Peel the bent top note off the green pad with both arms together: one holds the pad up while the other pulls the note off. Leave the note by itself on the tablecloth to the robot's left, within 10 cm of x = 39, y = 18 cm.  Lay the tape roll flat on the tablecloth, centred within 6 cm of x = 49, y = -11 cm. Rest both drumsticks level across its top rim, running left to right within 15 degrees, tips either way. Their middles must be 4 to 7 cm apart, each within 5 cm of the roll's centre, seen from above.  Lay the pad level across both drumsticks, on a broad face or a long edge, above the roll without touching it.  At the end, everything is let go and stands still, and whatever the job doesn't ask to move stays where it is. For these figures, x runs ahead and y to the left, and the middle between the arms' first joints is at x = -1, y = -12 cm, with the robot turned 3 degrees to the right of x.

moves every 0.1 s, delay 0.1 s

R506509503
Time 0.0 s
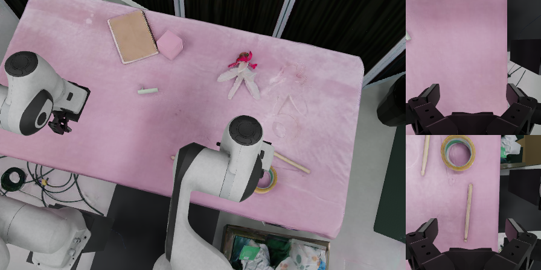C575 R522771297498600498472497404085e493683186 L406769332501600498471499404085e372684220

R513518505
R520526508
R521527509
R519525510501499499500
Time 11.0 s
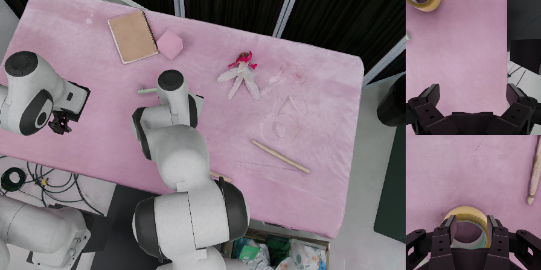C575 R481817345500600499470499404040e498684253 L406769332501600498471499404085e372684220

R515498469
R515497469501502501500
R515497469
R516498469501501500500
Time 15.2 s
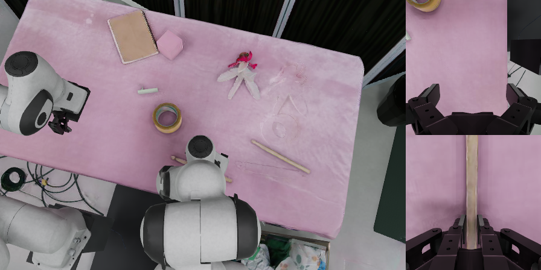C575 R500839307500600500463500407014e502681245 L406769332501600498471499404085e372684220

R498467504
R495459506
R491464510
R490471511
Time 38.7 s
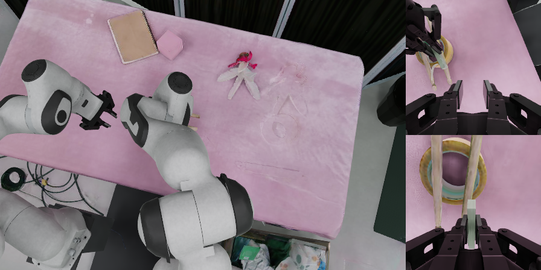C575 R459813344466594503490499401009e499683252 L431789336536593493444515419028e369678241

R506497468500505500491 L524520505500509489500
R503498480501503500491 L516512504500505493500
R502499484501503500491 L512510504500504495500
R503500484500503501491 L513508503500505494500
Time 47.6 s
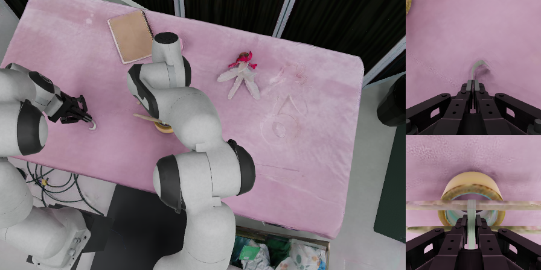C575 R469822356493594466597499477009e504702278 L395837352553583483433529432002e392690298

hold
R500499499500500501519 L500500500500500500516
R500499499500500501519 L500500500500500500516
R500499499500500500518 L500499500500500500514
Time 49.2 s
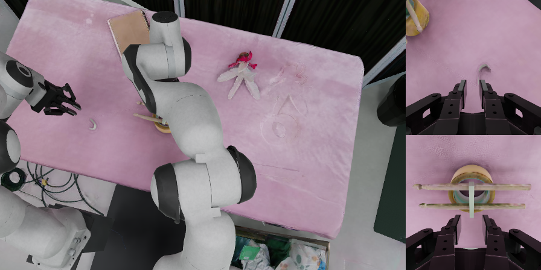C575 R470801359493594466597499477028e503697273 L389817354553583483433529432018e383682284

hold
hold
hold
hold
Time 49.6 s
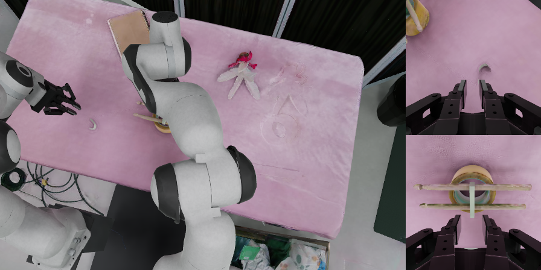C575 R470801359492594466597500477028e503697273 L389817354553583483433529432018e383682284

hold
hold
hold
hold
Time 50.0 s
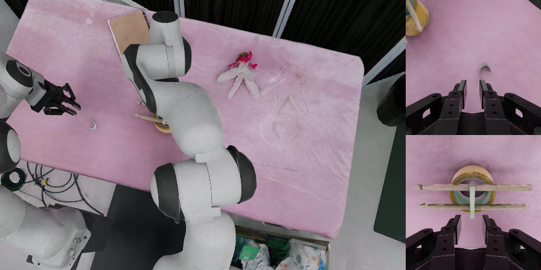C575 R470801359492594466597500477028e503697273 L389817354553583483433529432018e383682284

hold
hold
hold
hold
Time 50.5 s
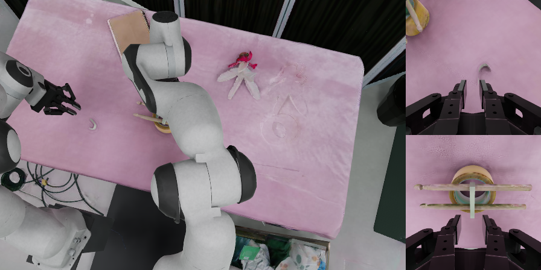C575 R470801359492594466597500477028e503697273 L389817354553583483433529432018e383682284

done
